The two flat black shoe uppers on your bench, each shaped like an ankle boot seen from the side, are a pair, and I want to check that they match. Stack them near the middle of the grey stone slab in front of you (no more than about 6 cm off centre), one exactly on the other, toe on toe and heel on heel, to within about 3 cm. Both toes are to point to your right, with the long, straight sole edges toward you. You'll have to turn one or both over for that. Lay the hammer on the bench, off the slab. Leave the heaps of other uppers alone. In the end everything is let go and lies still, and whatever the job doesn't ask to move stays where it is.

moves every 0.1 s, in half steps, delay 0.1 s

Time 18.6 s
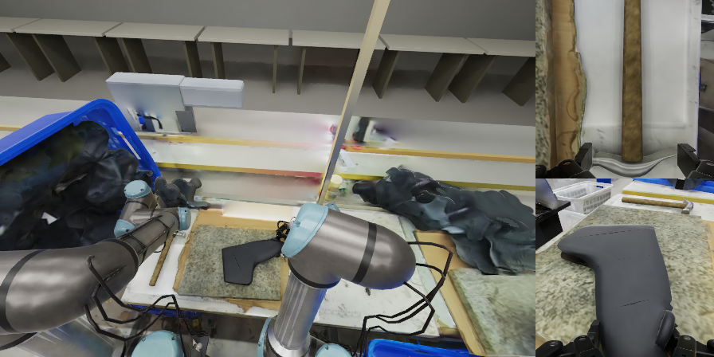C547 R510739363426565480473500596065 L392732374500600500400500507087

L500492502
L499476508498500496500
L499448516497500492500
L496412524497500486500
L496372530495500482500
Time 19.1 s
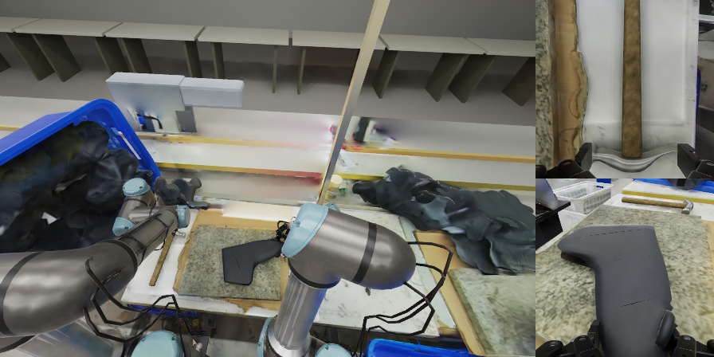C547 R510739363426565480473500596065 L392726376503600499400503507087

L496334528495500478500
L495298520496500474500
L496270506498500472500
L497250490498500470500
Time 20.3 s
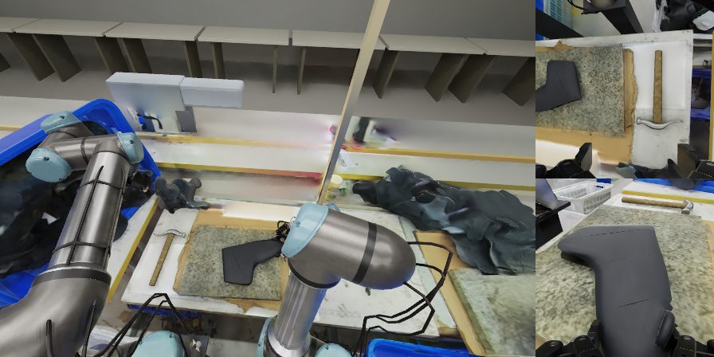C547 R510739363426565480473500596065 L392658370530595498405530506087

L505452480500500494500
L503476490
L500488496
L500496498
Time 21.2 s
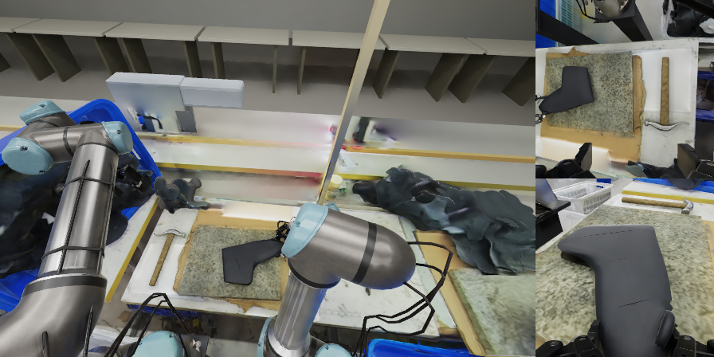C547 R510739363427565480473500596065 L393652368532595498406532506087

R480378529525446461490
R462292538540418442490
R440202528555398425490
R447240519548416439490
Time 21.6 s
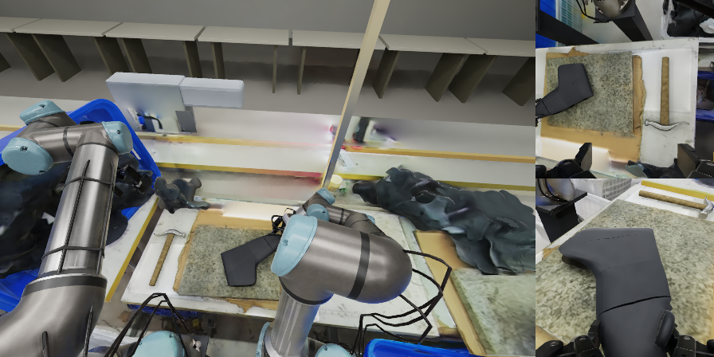C547 R507723366445579471450497587065 L393652368532595498406532506087

R457302507537440456490
R451262487543440455490
R444218460549434451490
R452256463543446459490
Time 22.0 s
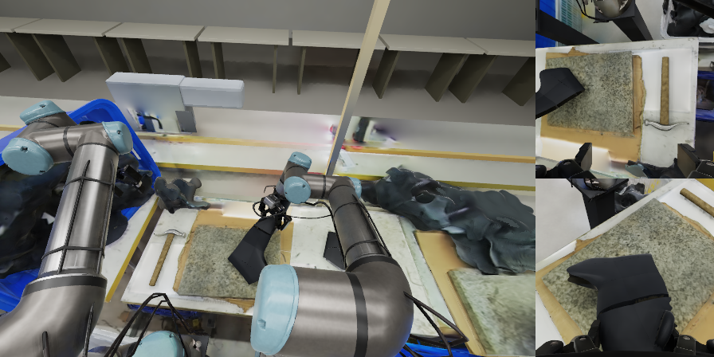C547 R501694367473593475426496567065 L393652368532595498406532506087

R454242443545446459490
R466286444538458466490
R475344454527470478490
R486400469517480485490
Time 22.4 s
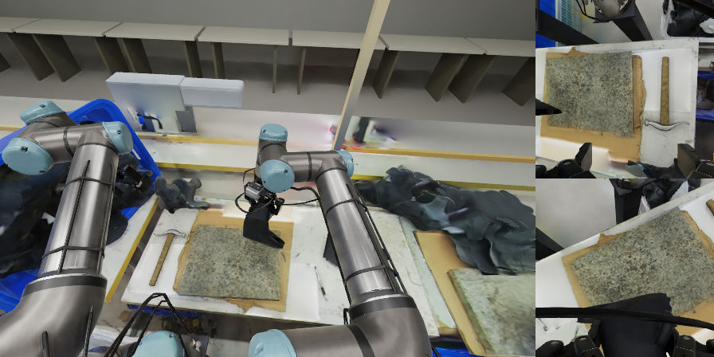C547 R496665361493599488413499549064 L393652368532595498406532506087

R493444482510490493490
R497472492504494496490
R498486496502498498460
R498492498502498500460
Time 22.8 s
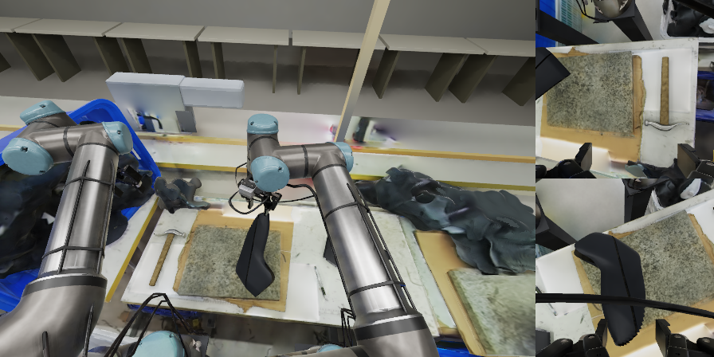C547 R495659358496600492411500546046 L393652368532595498406532506087

R500496500502500500460
R500498500500500500464
R500500500500500500478
R500502502500500500485
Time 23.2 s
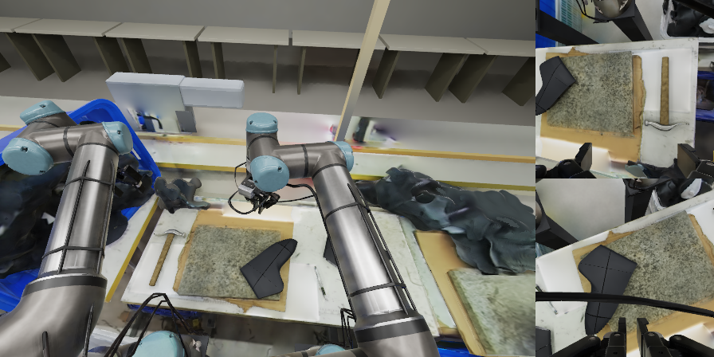C547 R495658358496600492411500545008 L393652368532595498406532506087

R500502500500500500492
hold
hold
hold
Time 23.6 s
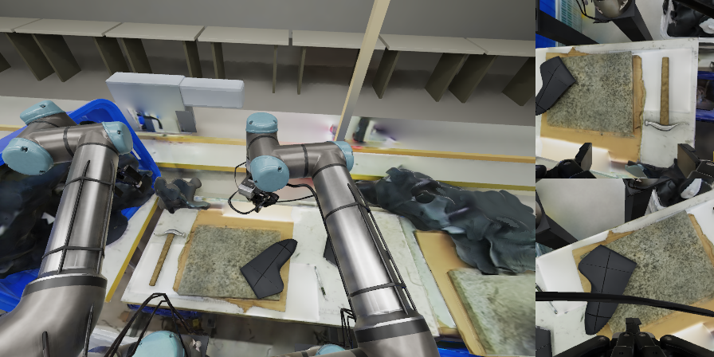C547 R495658358496600492411500545000 L393652368532595498406532506087

R502508502498504500500
R510522507492514501500
R519544515484532505500
R535572524474552506500
R548600531461574508500
R562624536451594509500
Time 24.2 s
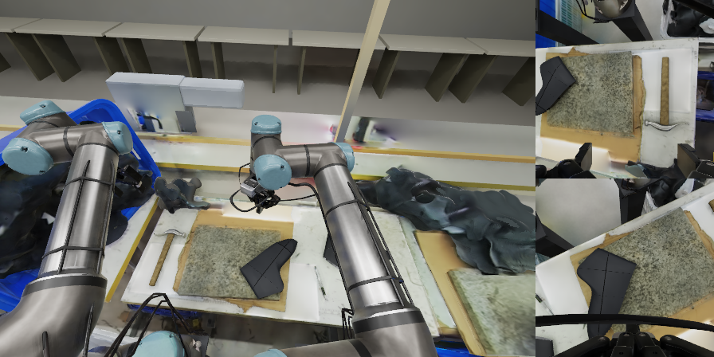C547 R498666361492598484421504561000 L393652368532595498406532506087

R574642537439612510500
R584654535431628510500
R592660534421638509500
R596660528413646506500
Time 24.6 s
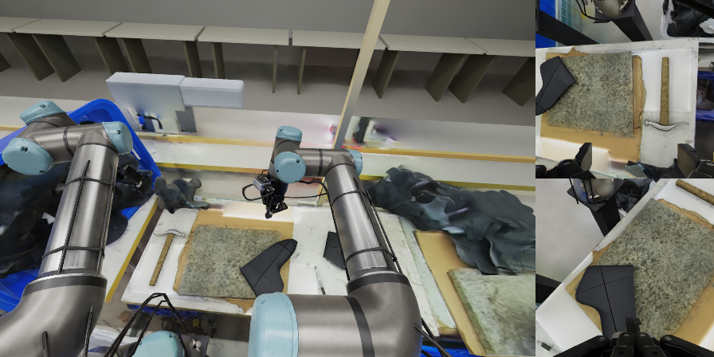C547 R508684365475591466460522589000 L393652368532595498406532506087

R601656524407648506500
R601648520401646506500
R599636516399642506500
R593624514399634508500
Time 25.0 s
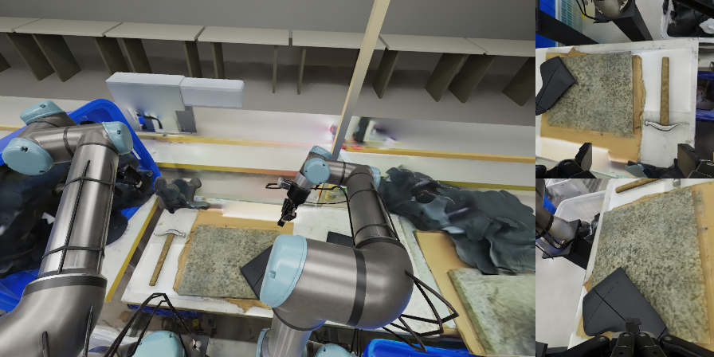C547 R518700368451576457507552585000 L393652368532595498406532506087

R587610512401624508500
R580596509409610510500
R570580506419594511500
R558562506433576510500
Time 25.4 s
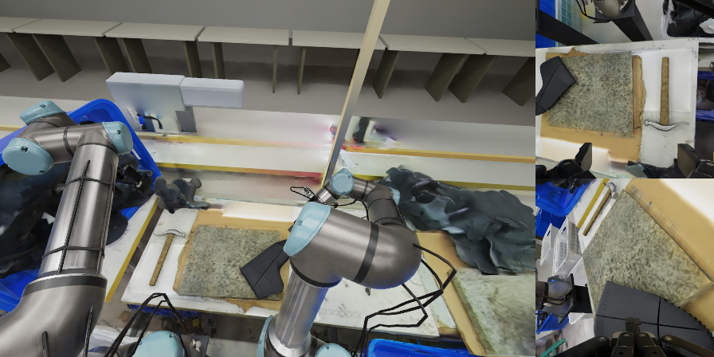C547 R528713369428557461539580545000 L393652368532595498406532506087

R542544503449554509500
R528528502468534506500
R516516501480520505500
R508508501490510501500
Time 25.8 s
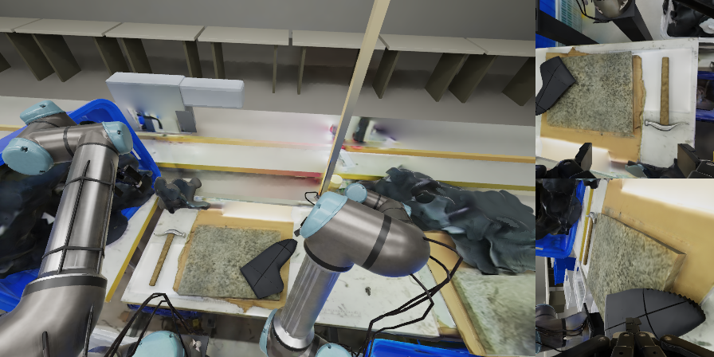C547 R533718369418548468544588519000 L393652368532595498406532506087

R504504500494506502500
hold
hold
hold
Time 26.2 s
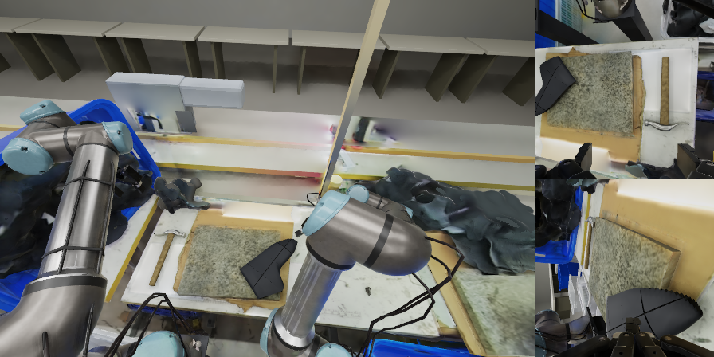C547 R533719369417547468544588517000 L393652368532595498406532506087

hold
hold
hold
hold
R506506504500500500540
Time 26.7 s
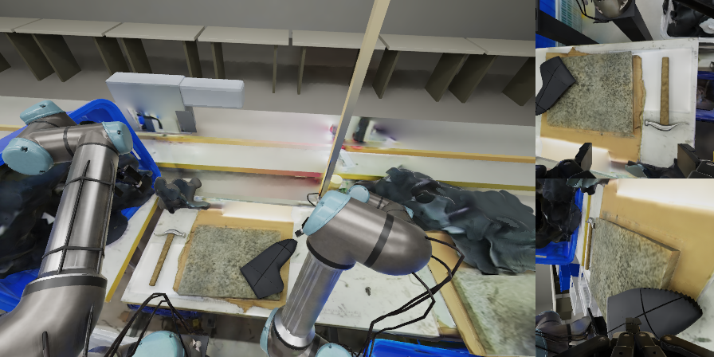C547 R534719369417546468543589516000 L393652368532595498406532506087

R511514509500502500540
R513526511500502500540
R515534511500500500540
R513536511500500500540
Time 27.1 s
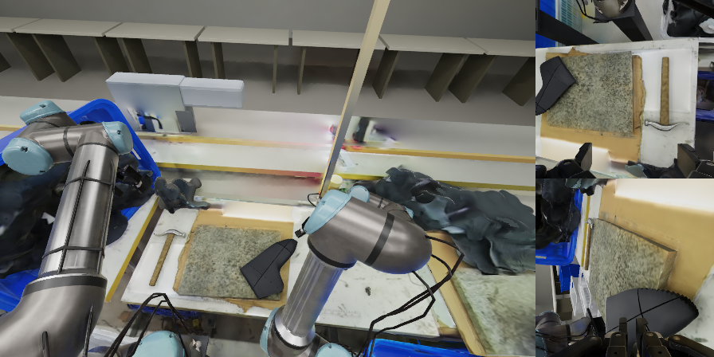C547 R535721370417546469543589515033 L393652368532595498406532506087

R512540507500500500540
R510542505500500500540
R506542504500500500540
R504544502500500500537
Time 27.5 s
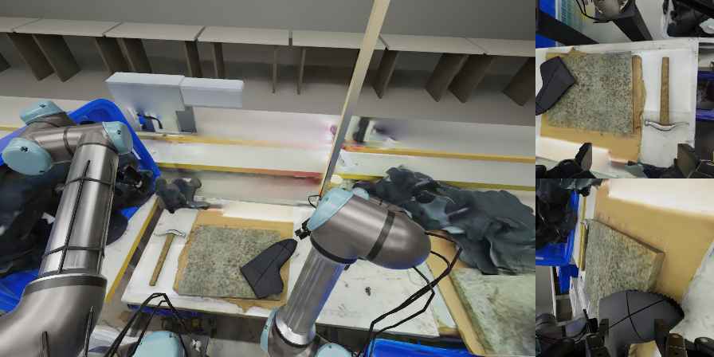C547 R536726371417546469543589515071 L393652368532595498406532506087

R502546500500500500523
R502540500500500500510
R500538500500500500507
R498538498
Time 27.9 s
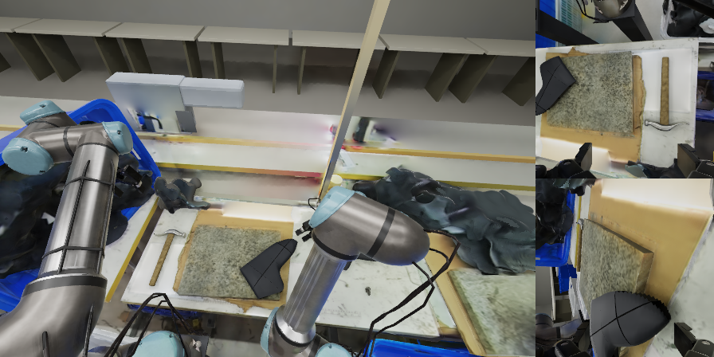C547 R536731371417546469543589515087 L393652368532595498406532506087

R490530495
R482522493
R477514490
R473508490
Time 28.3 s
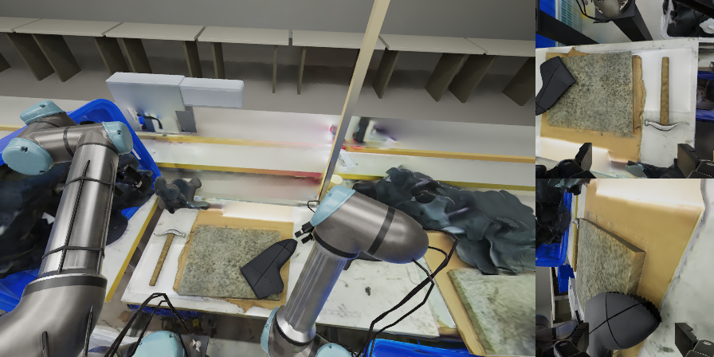C547 R535734371417546469543589515087 L393652368532595498406532506087

R474504492
R476502492
R478500493
R478500493
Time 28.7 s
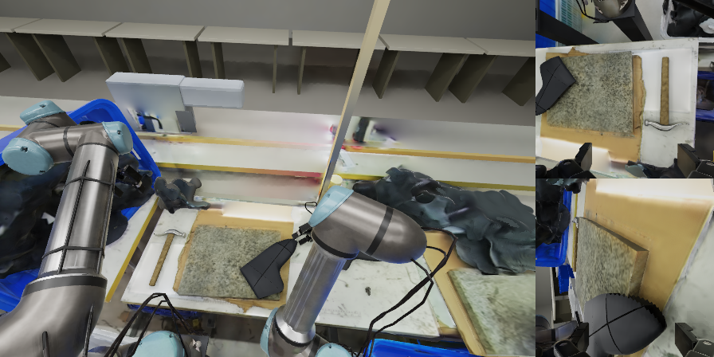C547 R532735370417546469543589515087 L393652368532595498406532506087

R480498493
R480498495
R482498495
R484498495
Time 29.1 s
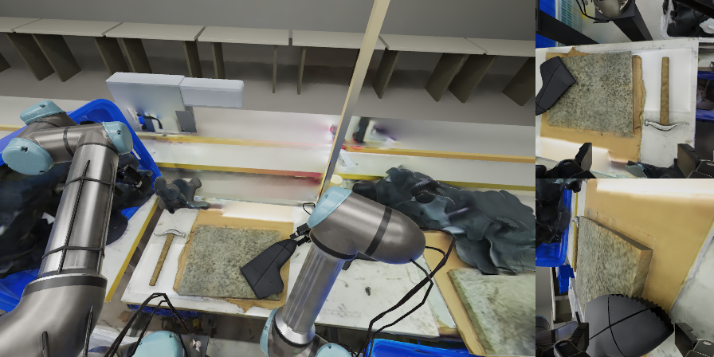C547 R530735369417546469543589515087 L393652368532595498406532506087

R486498495
R488498497
R488498497
R490498497
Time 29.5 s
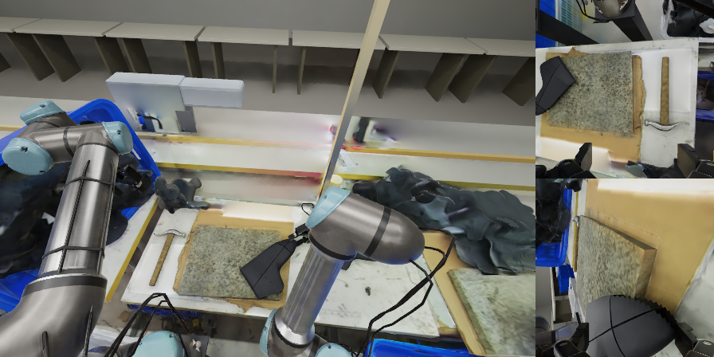C547 R528735368417546469543589515087 L393652368532595498406532506087

R490498497
R490498497
R490498497
R490500497
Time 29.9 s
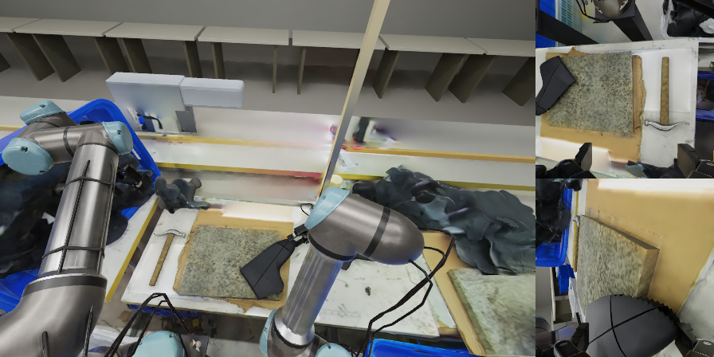C547 R527735368417546469543589515087 L393652368532595498406532506087

R490500497
R490500497
R490498497
R492498497
